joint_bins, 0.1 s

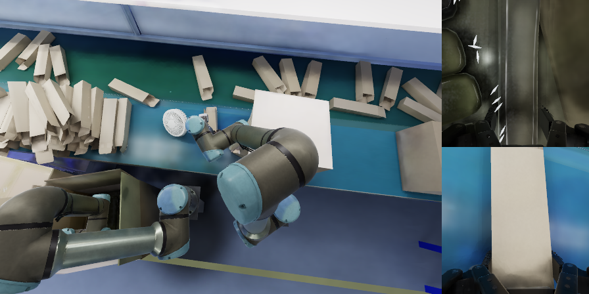R joints 125 -73 128 -153 -106 207, 360 107 27, 27 -16 -95, 11 -97 19, 69. L joints 187 -41 123 -176 -76 13, -258 674 -178, -25 2 -97, -96 7 26, 58. Camera -40 34 972, 34 2 -94, 7 -100 1

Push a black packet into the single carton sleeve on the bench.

128 128 128 128 128 128 198 128 128 128 128 128 128 167
